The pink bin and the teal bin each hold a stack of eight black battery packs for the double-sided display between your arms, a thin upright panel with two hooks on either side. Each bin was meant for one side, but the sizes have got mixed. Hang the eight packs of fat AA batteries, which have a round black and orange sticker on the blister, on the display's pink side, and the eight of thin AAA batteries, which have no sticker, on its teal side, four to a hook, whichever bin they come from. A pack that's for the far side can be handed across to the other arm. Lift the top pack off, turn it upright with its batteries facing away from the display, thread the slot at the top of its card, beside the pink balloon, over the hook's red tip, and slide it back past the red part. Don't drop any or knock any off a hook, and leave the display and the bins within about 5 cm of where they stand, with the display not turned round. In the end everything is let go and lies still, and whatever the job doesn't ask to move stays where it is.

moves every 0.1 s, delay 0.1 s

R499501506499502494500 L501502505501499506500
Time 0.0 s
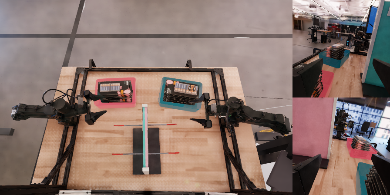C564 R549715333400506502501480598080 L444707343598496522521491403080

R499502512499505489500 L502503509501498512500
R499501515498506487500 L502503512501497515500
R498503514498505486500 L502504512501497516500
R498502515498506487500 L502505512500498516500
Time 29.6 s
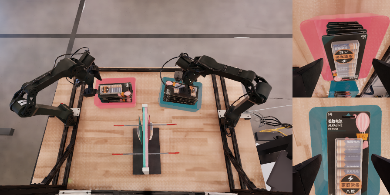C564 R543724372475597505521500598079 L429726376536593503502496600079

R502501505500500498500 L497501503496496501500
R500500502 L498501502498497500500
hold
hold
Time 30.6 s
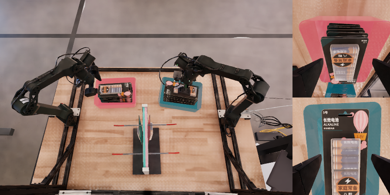C564 R543727374477597505522500598079 L429728377535594501497500600079

R497511501 L503512500
R498510500 L504512500
R499507500 L504511500
R499504500 L503510501
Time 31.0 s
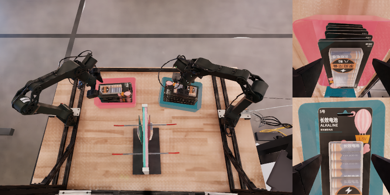C564 R542731374477597506522500598079 L430733376536593502496500600079

R499502500500500500460 L502506501
R500501500500500500460 L501505500
R500501500500500500460 L501502500500500500460
R500500500500500500460 L500502500499500500460
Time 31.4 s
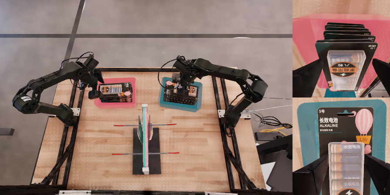C564 R542732374477597506522499598056 L431735377536593502496500600073

R500500500500500500460 L500500500500500500460
R500500500500500500460 L500500500500500500460
L500501500500500500460
L500501500500500500460
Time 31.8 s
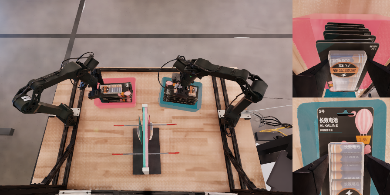C564 R542732374477597506522499598056 L431735377536593501496500600056

R500498500
R500495500
R500491500 L499498500
R500487501 L499495500
R499486501 L500490500
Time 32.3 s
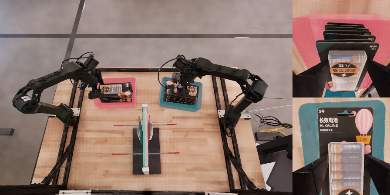C564 R542730374477597505522500598056 L431735376536593501496500600056

R499486500 L501485501
R500489500 L502483501
R500491500 L501484500
R500495500 L501490500
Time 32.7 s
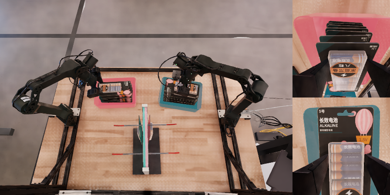C564 R542726374477597505522500598056 L431730376536593501496500600056

R500497500 L501490501
L501489501
L501489501
L501490500
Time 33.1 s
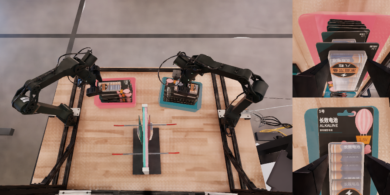C564 R542725374477597505522500598056 L431727376536593501496500600056

L501490501
L501490501
L501491501
L501492500
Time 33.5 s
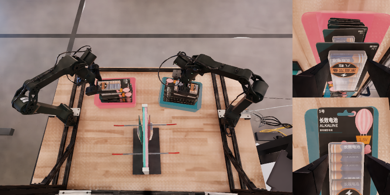C564 R542725374477597506522500598056 L431724377536593501496500600056

L501493501
L501494501
L501493501
L501493500
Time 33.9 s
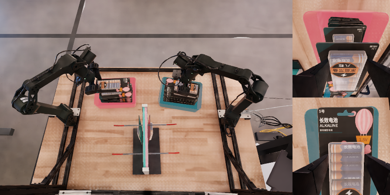C564 R542725374477597506522500598056 L431722377536593501496500600056

L501494500
L501494501
L501494501
L500493500
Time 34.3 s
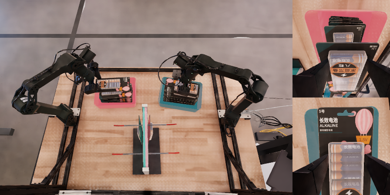C564 R542725374477597506522500598056 L431720377536593501496500600056

L500494500
L501494501
L501493501
L501495501
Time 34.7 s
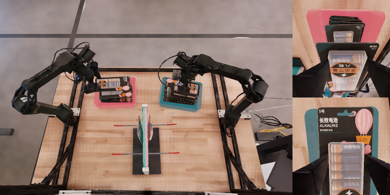C564 R542725374477597506522500598056 L431718377536593501496500600056

L501497500
L501498500
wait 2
R500497496501500502490 L503497502504500500490
R500493491502500505490 L505495503508500500490
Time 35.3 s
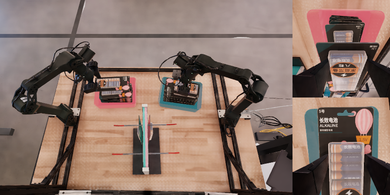C564 R542724374477597506522499598056 L431717377536593502496500600056

R500493488503500506490 L507495503510500499490
R500494487503499506490 L507495503510501499490
R500494487502499505490 L507495503510501499490
R500495487502499505490 L507495503509501499490
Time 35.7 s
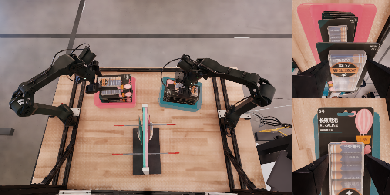C564 R542722369469595510521497598056 L434715378537592514497487599056

R500496487502499505490 L507496503509500499490
R500496487502499505490 L508496503509500499490
R501496487502499505490 L508496503509500499490
R501496486502499505490 L508496504508500499490
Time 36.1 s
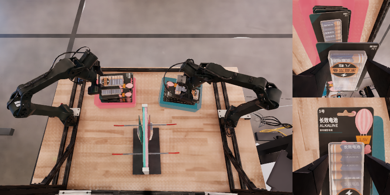C564 R542720365463592511520496598056 L437714378538590523497476597056

R501496486502499505490 L507496503508500499490
R500496486502498505490 L507496504508500499490
R500496487502498506490 L508497503508500499490
R500497487502499506490 L508497503508500498490
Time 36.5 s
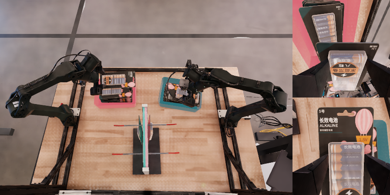C564 R542718358456589513518494598056 L440713380539586533497465594056

R500497486502499505490 L508496503508501498490
R500497486502498505490 L508496503508500499490
R501498487502498505490 L508497503508500499490
R501498487502498506490 L508497503508500499490
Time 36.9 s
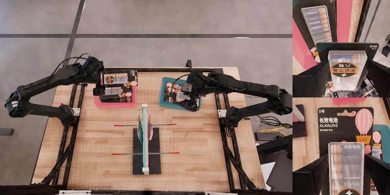C564 R541717353450585515516493598056 L443712381541582541497456590056

R500497486501498506490 L508496504508500498490
R500497486501498506490 L508497503508500499490
R500497486502498505490 L508497503508500499490
R500497486502498505490 L507496503507499499490
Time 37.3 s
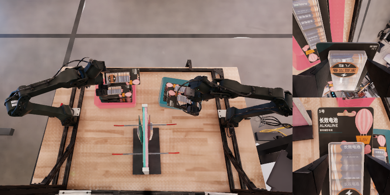C564 R541715347442580515514492599056 L446711382542575551496446584056

R500496486502498506490 L508497503507499498490
R500497486501498506490 L508497503507499499490
R500497486501498506490 L508497503507500499490
R500497487501498507490 L507497503508500499490
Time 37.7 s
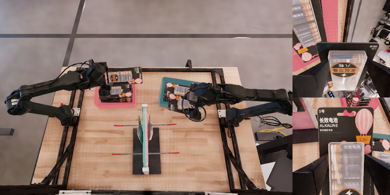C564 R541714341435575515511490599056 L449710383543570558495438578056

R500497487502498507490 L508498503508499499490
R500497486502498506490 L508497503507499499490
R500496486501498506490 L508496503507499498490
R501497486501497506490 L508497503507499499490
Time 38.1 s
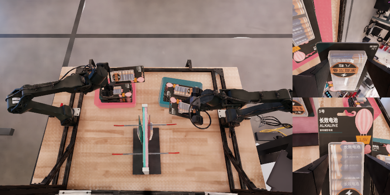C564 R541713336428568515509489599056 L452709384543563565493431572056

R500497486501497507490 L508497503507499499490
R500497486501498507490 L507497503507499499490
R500497486500498506490 L508497503507499499490
R501497486500498506490 L508497503507498499490
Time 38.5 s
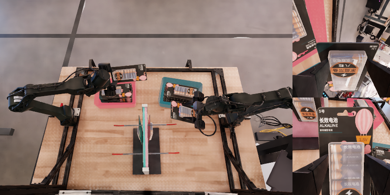C564 R541712330422561513507488599056 L456708385543556571491424565056

R501497486500498506490 L508497503507498499490
R500497486501498506490 L508497503507498499490
R500497486501497506490 L508497502507499499490
R500497487500497506490 L507497502507499499490
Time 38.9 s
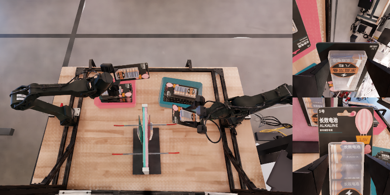C564 R541711325417555511505488599056 L458708386542549576489419558056

R500496486500498507490 L507497503506498499490
R501496486500498507490 L508497503506498499490
R501497486500498506490 L508496503506498499490
R500497487499498506490 L508497503507498499490
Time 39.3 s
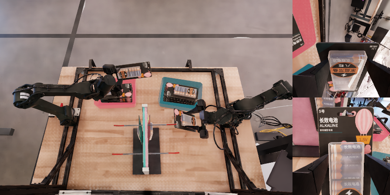C564 R541709319412547508502487599056 L461707387541542581487415551056

R500497486499498506490 L507497503507498499490
R501496486500498506490 L507497502506497499490
R501497486500498506490 L508497502506497499490
R500497486499499505490 L508497502506498499490
